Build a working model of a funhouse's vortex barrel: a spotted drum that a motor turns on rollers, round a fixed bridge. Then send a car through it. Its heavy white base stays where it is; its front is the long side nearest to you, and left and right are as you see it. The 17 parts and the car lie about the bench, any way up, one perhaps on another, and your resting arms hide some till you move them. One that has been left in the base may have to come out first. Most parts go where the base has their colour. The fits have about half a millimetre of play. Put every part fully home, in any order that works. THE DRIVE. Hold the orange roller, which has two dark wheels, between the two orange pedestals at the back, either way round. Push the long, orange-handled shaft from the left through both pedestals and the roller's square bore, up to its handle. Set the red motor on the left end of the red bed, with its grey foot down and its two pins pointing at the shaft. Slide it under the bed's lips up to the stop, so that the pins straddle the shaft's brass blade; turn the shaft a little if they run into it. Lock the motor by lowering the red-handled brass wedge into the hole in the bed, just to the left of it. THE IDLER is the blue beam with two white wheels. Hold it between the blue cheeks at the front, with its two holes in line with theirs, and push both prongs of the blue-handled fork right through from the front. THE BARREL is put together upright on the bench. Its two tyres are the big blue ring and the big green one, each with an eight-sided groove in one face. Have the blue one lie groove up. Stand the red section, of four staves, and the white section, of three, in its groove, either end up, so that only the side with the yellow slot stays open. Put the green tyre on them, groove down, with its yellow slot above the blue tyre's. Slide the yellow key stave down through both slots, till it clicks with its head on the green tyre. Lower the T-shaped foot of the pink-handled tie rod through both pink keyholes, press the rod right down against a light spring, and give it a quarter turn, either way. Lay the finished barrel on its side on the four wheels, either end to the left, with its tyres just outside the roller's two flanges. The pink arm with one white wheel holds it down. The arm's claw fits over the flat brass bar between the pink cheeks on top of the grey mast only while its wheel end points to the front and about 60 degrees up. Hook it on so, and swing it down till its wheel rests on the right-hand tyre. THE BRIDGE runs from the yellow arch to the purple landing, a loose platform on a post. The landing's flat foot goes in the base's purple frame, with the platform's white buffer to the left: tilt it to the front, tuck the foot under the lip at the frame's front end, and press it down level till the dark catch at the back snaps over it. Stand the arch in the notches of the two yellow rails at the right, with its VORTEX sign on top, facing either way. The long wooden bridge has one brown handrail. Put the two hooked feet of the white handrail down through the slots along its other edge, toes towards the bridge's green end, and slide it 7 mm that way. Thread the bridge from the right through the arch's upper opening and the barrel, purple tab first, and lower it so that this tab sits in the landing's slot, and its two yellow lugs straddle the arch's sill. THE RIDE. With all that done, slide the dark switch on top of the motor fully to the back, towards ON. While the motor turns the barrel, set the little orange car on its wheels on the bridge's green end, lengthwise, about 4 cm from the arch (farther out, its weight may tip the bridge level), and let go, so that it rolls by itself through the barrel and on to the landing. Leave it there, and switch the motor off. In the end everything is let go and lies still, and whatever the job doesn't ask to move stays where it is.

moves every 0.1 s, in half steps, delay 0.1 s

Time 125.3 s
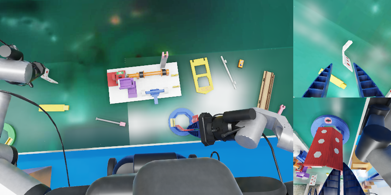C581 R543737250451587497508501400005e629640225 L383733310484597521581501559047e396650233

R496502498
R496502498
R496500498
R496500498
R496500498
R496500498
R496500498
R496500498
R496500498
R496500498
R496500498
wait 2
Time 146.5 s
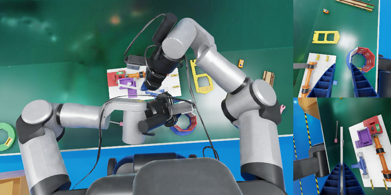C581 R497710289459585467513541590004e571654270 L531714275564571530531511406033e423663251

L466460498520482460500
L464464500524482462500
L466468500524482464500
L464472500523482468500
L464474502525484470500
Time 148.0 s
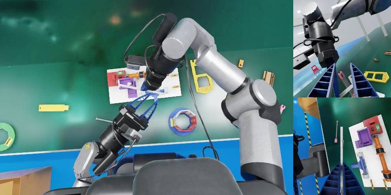C581 R497710289459585467513541590004e571654270 L503689279569475568569551449033e432689172

L440502514541498528500
L446504512534502538500
L449510511527506545500
L453516507519508550500
L455520507512508554500
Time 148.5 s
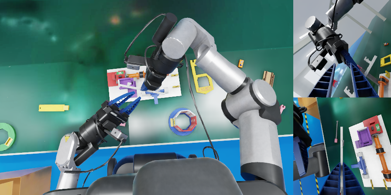C581 R497710289459585467513541590004e571654270 L489692282579483559543583466033e425687177

L459526508506510555500
L459528508500510554500e413448527
L465532504497508552500e420442530
L467534505495508550500
L476534501492508539500
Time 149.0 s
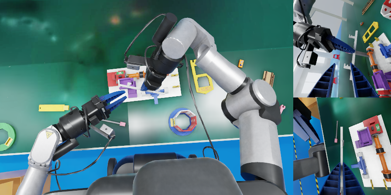C581 R497710289459585467513541590004e571654270 L479699284582520553502593463033e406676183

L484532500493506531500
L494518499496502516500
L500504498e500500502
L502502498
hold
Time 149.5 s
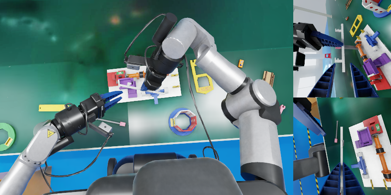C581 R497710289459585467513541590004e571654270 L476704284579536550484590460033e396667189

hold
hold
L519510510
L536516520
L548518525
L551520530
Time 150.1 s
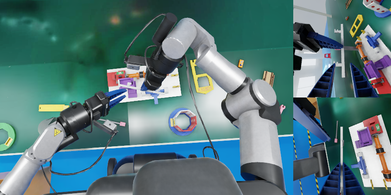C581 R497710289459585467513541590004e571654270 L482707287578536550484590459033e398670193

L544518525
L536514520
L525510513
L517506508
L508504503500500500485
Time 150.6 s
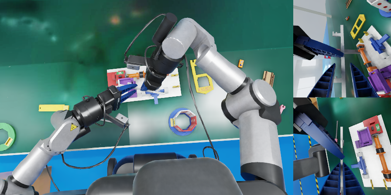C581 R497710289459585467513541590004e571654270 L490710292579536550484590460033e401674201

L502502500500500500485
L500500500500500500473
L502500500500500500481
L502500500500500498494e506506497
L500500500500500500494
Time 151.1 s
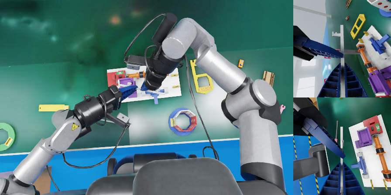C581 R497711289459585467513541590004e571654270 L490710292579536550484590460007e401675201

L500500500498500500494
hold
R500498500500500502522
R500498500500500502522
R502500502500502500515
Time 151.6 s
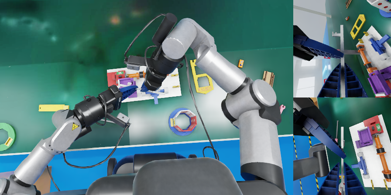C581 R497711289459585466513542590016e571654270 L490710292579536550485590459007e402675201

R502500504
R505490509e511480507
R511482511e513472509
R524468523
R528458525
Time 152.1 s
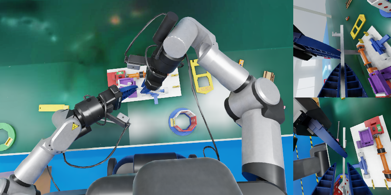C581 R498707289459584466513543590024e572651271 L490710292579536550485590459007e401675201

R525454527
R523458527
R514474518
R507490511e508480505
R505496507e508484503
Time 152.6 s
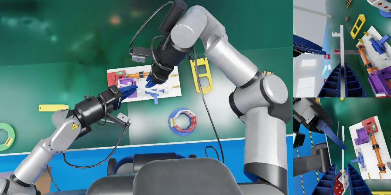C581 R501700292458584466513543589024e574647273 L490710292579536550485590459007e401675201

R509498509
R505498509
R505498507
R503498506
R503498506
R505498507
R503498506
R503498506
R505498507
R503498506
R503498506
R505498507
R505498507
R503498506
R503498506
R505498507
R505498507
R503498506
R503498506
R505498507
R505498507
R503498506
R503498506 L498498484491498491494
R505498507 L498494466482494484494
R505498507 L493492449470492479494
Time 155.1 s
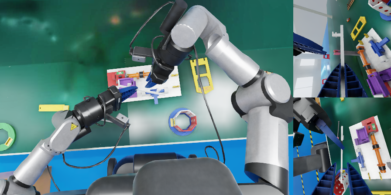C581 R501700292459585466513542590024e575645273 L490710289580535549491588453007e401674198

R503498506 L494488441463490474494
R503498506 L495488437457488471494
R505498507 L497488435455488469494
R505498507 L501486448453490469494e500488458
R503498506 L507486456453490469494
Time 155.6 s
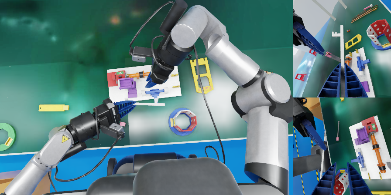C581 R501700292459585466513542590024e575645273 L489707273585531543517560422007e398670189

R503498506 L515482471455490469494
R505498507 L520484478453492471494
R505498507 L527482495453494473494
R503498506 L533480508453492471494
R503498506 L540478520453494473494
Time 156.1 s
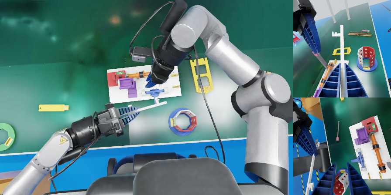C581 R501700292459585466513542590024e575645273 L495702270589525538536513408007e398669191

R505498507 L545480529451496473494
R505498507 L546480537456496475494e511520566
R503498506 L546482539458496478494e518522562
R503498506 L541482534468498483494
R505498507 L533486528475498485494
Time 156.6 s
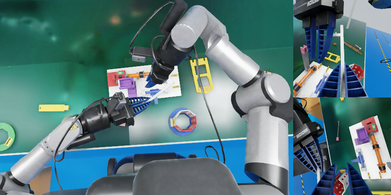C581 R501700292459585466513542590024e575645273 L505698278592520533538469413007e399671204

R505498507 L518492516487498493494
R503498506 L508496505
R503498506
R505498507
R505498507
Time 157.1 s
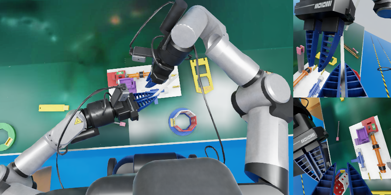C581 R501700292459585466513542590024e576645272 L508696281593519532537460416007e400672210

R503498506
R503498506
R505498507
R505498507
R503498506
R503498506
R505498507
R505498507
R503498506
R503498506
R505498507
R505498507
R503498506
R503498506
R505498507
R505498507
R503498506
R503498506
R505498507
R505498507
R505482507512506505500
R509466507519512512500
R515454506528516521500
R517450506534520526500
R520450502539520530506
R520452500541522532506
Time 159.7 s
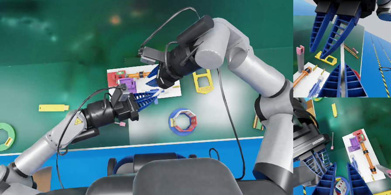C581 R502690293441581491520524595026e594647265 L508696281593519532537460416007e400672210

R522456498541522532500
R523458496541520532500
R523462494539518534500
R523466494539518534500
R523472494538518536500
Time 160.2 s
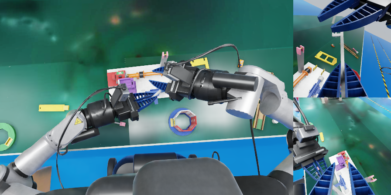C581 R506676294420549535536493593030e617654239 L508696281593519532537460416007e400672210

R521474490538514536500
R521478492534514536500
R519478494534514538500
R519482496530512535500
R518492498527510533500
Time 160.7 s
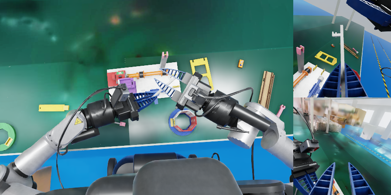C581 R509667293415507553550476583030e622663215 L508696281593519532537460416007e400672210

R516496498529508529500
R512500497529508527500
R510494497531506529500e477534512
R512490497533504532500
R514492499536502524500
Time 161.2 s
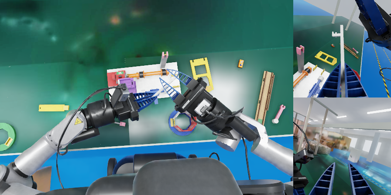C581 R514662292425461554565471570030e619666215 L508696281593519532537460416007e400672210

R512492499536498518500
R512492499536492504500
R510494501537490488500e498492538
R514496501537488472500e520462538
R518498504536486462500
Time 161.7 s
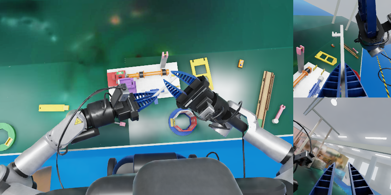C581 R517660290421448532559449562030e616667224 L508696281593519532537460416007e400672210

R518498500535484453500
R518500500533484451500
R518504500533484451500
R518506500531484451500
R520510500530484449500
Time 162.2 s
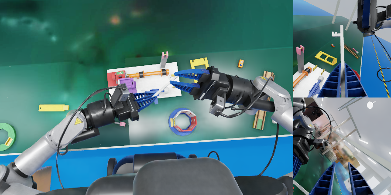C581 R520662289402480507521415549030e624647233 L508696281593519532537460416007e400672210

R520512502530486449500
R520514502528486449500e509426509
R520516500526486448500e506432505
R520516502528488449500
R520522502528488449500
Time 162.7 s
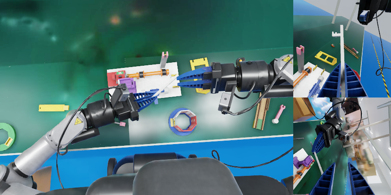C581 R525668288404528494472408528030e626629237 L508696281593519532537460416007e400672210

R520530500523490452500
R518532502523492454500
R514530501518492464500
R510526501515494471500
R508514501508498485500
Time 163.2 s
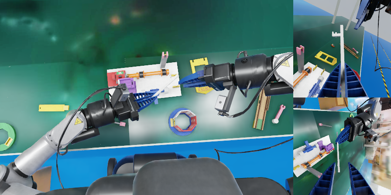C581 R529678288422562495438422510030e625619238 L508696281593519532537460416007e400672210

hold
R506498505
R506498505
R506498505
R504498504
hold
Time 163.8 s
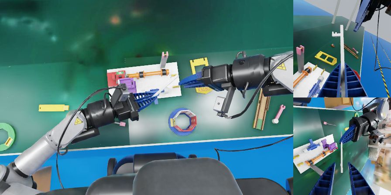C581 R529678288422563495437423509030e625618238 L508696281593519532537460416007e400672210

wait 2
R485514494506506497500
R467528488511510495500
R450536475510510497500
R446540478510512499500
R444538478508508503500
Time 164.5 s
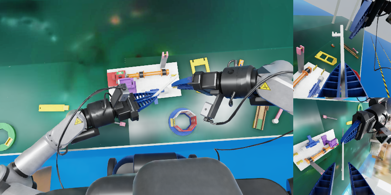C581 R522685287425566510435425509030e624618239 L508696281593519532537460416007e400672210

R444534478506502505500
R455526485
R465520490
R476512497
R484508498
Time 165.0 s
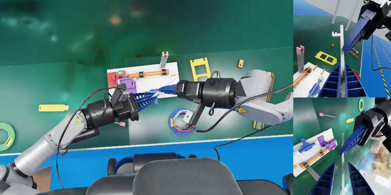C581 R513692285425564512436424508030e622622244 L508696281593519532537460416007e400672210

R490502499500500502485
R492500497500500502485
R494500495500500500477
R494500495500500500484
R494500495
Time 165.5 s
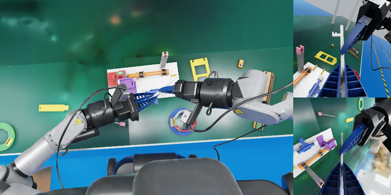C581 R513692286424564513436423508005e622622245 L508696280593519532537460416007e400672210

R496502496
R496502496
R496500496
R496500496
R496502496
R496502496
R496502496
R496502496
R496502496
R496500496
R496500496
R498500496
R498500496
R498500496
R498500496 L500500500500500500514
R498500496 L500500500500500500509
R498500496 L500500500500500500506
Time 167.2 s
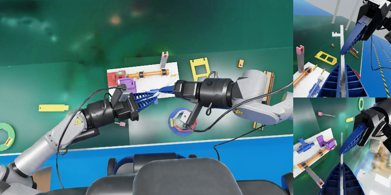C581 R512692285424564513436423508004e621622245 L508696281593519532537460416017e400672210

hold
L492500495
L483498492
L465496488
L451494485
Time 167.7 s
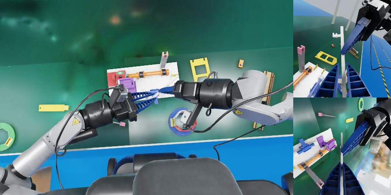C581 R512692285424564513436423508004e621622245 L505695279593519532537460416016e399671207

L451494485
L455496485
L475498489
L492502495
hold
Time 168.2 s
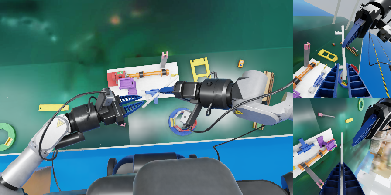C581 R512692285424564513436423508004e622622243 L497693277593519532537460416016e396668200

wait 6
R517508494495510506497 L473504507498502504500
R534518485491520513496 L448504515495504506500
R565534477486534517497 L416506529495502508500
R579540472484542520496 L402506534493502507500
R588546465480546522496 L387506540
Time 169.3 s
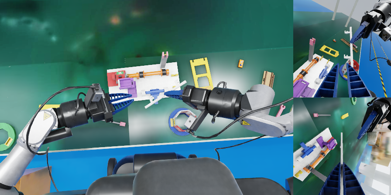C581 R519695282420556523449417523005e626621236 L485695279593524528536458417016e394665201

R594550466477550524497 L379506544e503506510
R596550466477550526497 L383506542502496496500e511518511
R600554468479550524497 L393502541507494493500
R599554474480550522497 L414500533507494493500
R599554476477550524497 L433500527509494493500
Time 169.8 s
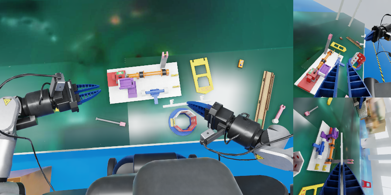C581 R541705275424542550488415552004e630621223 L456697288593522530537459417016e394665204

R595550480479550526497 L466498515505496494500
R594552484479550524497 L491498507
R594550490479550524497 L502496502
R593548494481548524497 L502496502
R594548502481548526497 L502496502e493488505
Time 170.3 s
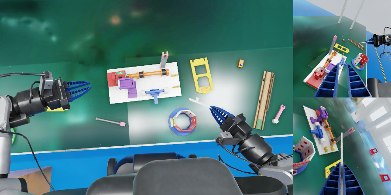C581 R568717273446536576539431561004e632629218 L449697290593519532538460417016e395666206

R596548506481548526497 Le493486505
R595546514483548524497e500526480
R595544518483548524497e500520480
R596540526483548524497
R597540532483548524497
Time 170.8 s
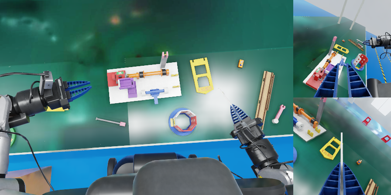C581 R593729277475541588579456543004e631636216 L449697291593519532537460416016e394665207

R597540538483548524497
R594538542483546524497
R593536550485546525497
R597534554485548525497 Le493488505
R592534558487546525497 Le493486505
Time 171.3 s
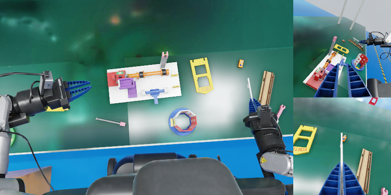C581 R619742286504554584598484506005e631637218 L450697291593518533537460416016e394664207

R590534560488544523497
R575536552490536517496
R559532546493528513496e493526509
R535532528495516510496e494528501
R524524517500510504496
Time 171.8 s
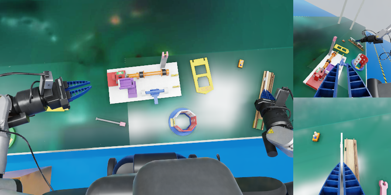C581 R636751297518564575597499477005e630641221 L449697291593519532537460416016e393663207

R512518503
R504504504
R501496506
R501496506
R501496506
R501496506
R501496506
R501496506
R502498504
